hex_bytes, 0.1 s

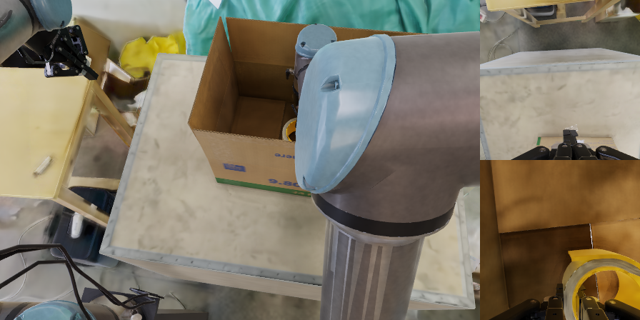R 106 825 474, 1 100 1, -31 1 -95, 16. L -369 573 466, 29 96 -6, 20 0 98, 1. Camera 889, -8 91 40, 100 8 0

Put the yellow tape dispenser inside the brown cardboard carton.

802804800800800800962800800800800800800FFF
